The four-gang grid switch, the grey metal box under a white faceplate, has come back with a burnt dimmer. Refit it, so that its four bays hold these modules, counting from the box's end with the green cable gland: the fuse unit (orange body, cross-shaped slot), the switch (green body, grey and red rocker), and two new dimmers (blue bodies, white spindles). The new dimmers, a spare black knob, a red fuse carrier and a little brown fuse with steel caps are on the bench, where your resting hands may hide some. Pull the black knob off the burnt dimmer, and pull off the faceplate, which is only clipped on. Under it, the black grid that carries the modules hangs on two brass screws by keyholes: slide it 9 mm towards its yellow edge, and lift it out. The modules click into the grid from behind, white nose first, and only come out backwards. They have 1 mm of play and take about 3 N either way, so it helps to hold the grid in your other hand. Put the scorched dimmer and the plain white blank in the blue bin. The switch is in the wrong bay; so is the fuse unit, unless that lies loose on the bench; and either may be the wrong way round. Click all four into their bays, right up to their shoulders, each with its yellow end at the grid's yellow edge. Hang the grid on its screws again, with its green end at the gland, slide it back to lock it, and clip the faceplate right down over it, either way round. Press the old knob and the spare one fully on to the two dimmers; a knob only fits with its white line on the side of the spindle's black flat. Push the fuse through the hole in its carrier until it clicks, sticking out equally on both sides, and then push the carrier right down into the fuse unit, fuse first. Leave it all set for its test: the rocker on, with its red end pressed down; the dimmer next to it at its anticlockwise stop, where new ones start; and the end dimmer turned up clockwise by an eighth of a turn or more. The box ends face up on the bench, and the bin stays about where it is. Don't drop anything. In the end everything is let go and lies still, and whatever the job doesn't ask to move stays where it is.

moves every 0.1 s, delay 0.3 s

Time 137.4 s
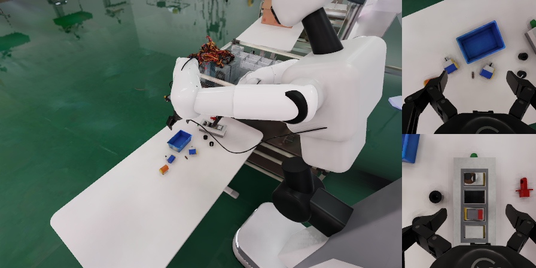C546 R518738499459589519541499591096e612628481 L468696451483595525584501554097e490595375

R499510498
R500509499
R500508498
R500509498
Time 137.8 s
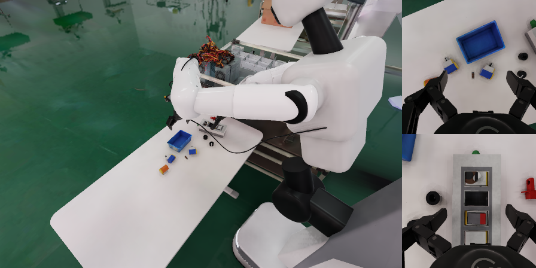C546 R517742499459589519541499591096e611630479 L468696451483595525584501554097e490595375

R500509499e494498499
R500506499e495496501
R499501500500500500469
R499500500500500500468
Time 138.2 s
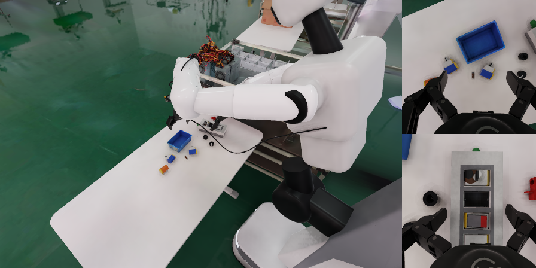C546 R517745499459589519541499591096e610631478 L468696451483595525584501554097e490595375

R501501499500500499478
R501501499500500499485
R501501499500500500485
R501501499500500500485
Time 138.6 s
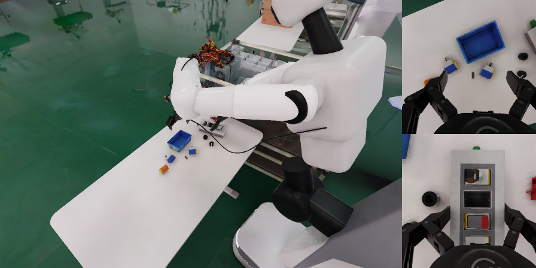C546 R516745499459589519541499591081e609630478 L468696451483595525584501554097e490595375

hold
hold
hold
hold
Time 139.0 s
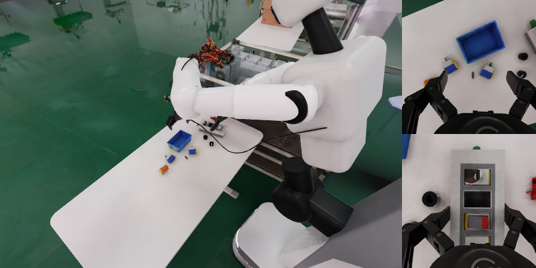C546 R516745499459589519541499591081e609630478 L468696451483595525584501554097e490595375

R499494500
R498487501
R495481503
R494479505
R497473504500498500490
R498466503500496500490
R501467498499490499490
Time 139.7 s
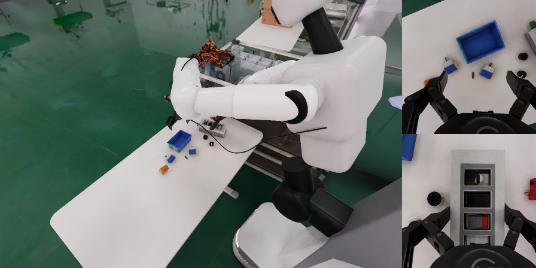C546 R516741498460590519540499592081e609628480 L468696451483595525584501554097e490595375

R505473492499484498490
R511481486498483498490
R515486482498482498490
R519494479499483499490
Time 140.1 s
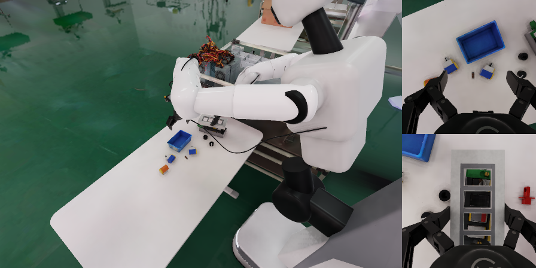C546 R516729495460591511525500597081e611621487 L468696451483595525584501554097e490595375

R520499477499483500490
R515501485499489500490
R514504486499492500490
R516506479500487501490
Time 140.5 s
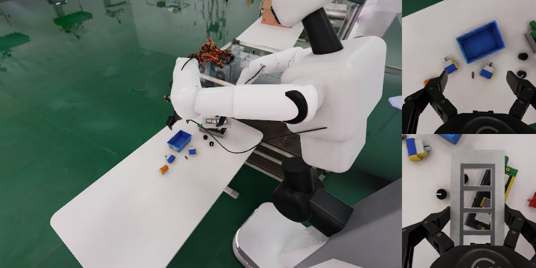C546 R522726486460592499501501600081e616617491 L468696451483595525584501554097e490595375

R517508478499488501490
R516510481499490501490
R516513479500488502490
R518515478500488501490
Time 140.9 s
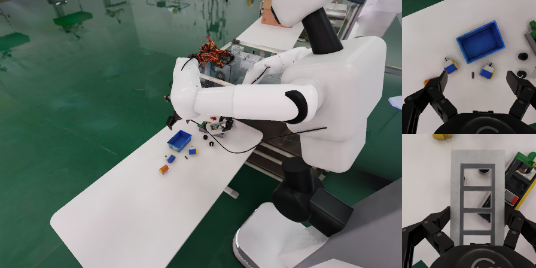C546 R530729477461592491483502598081e622617492 L468696451483595525584501554097e490595375

R517517479500489501490
R514519479500488502490
R514520479499488502490
R510519484499490502490
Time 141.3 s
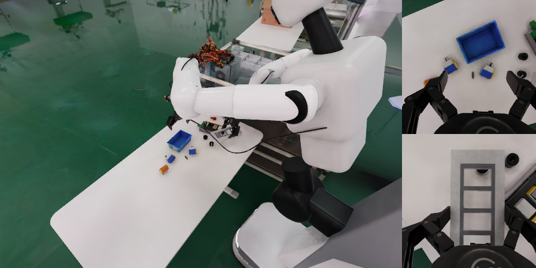C546 R537735467462591484465502594081e627620492 L468696451483595525584501554097e490595375

R506517488500492502490
R504514490500494502490
R501509492500495501490
R499508496
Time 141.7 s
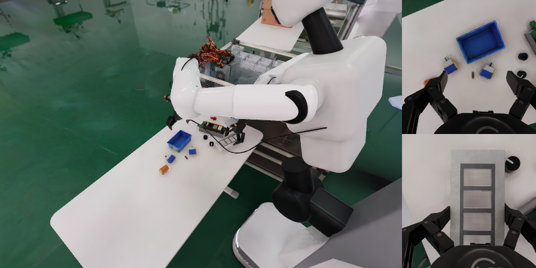C546 R543744458463590477448500585081e629624489 L468696451483595525584501554097e490595375

R497508497500498501490
R498508498
R498504500
R496503500
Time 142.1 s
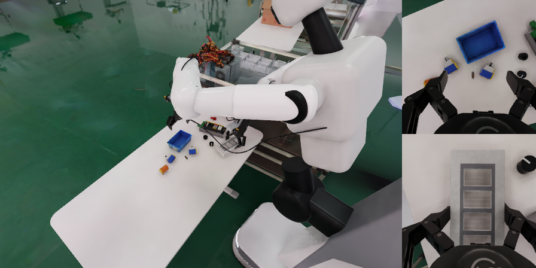C546 R544748456464590475443500582081e629627488 L468696451483595525584501554097e490595375

R496504501
R496505501
R496505501
R496502501
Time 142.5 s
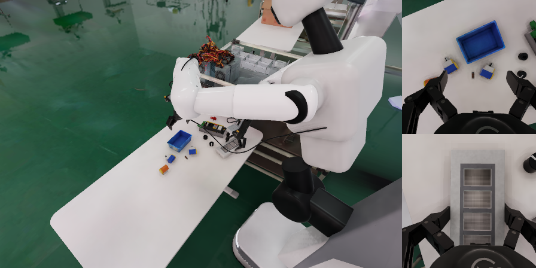C546 R545751455464590475442500582081e628628486 L468696451483595525584501554097e490595375

R497500501
R498500502
R498500502
R499500502
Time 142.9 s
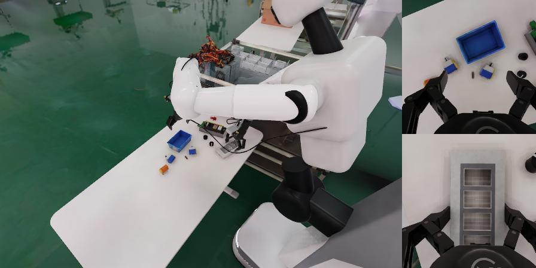C546 R544752455464590475443500582081e628629485 L468696451483595525584501554097e490595375

R499500502
R499500502
R499500502
R499500502500499500517
R499500501500499501517
R499499501500500500513
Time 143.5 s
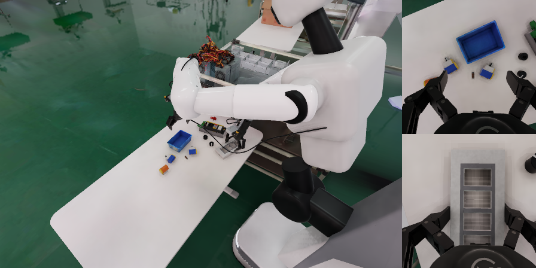C546 R544752455464590474443500582081e628629485 L468696451483595525584501554097e490595375

R498499501
R499499502
hold
hold
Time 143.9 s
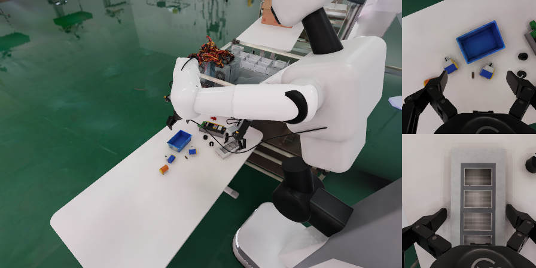C546 R544752456464590474442500582096e627629485 L468696451483595525584501554097e490595375

hold
hold
hold
hold
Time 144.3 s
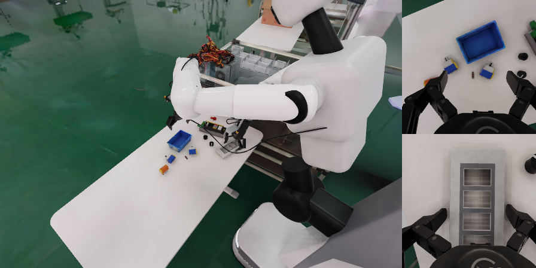C546 R544752455464590474442500581096e627629486 L468696451483595525584501554097e490595375

R501489501
R503478502
R500473509501503500500
R498474513501506499500
R490473522501511499500
R484473530501516499500
R481477533501516499500
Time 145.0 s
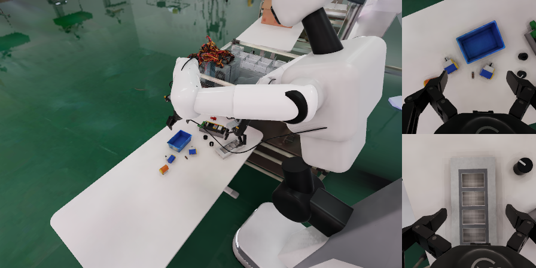C546 R543742458463590476447501585096e629624490 L468696451483595525584501554097e490595375

R483483531501515499500
R488490521501511500500
R487492520501512501500
R486493525500516500500
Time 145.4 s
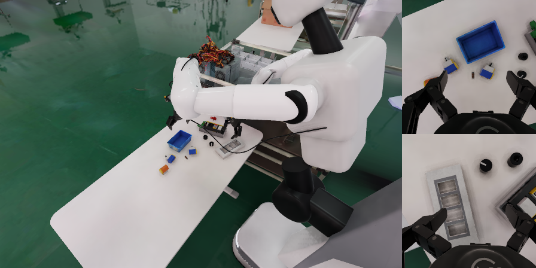C546 R536733471461591486470502595096e629620493 L468696451483595525584501554097e490595375

R489495518501510500500
R488497518501511500500
R486498524500516500500
R483499527501517501500
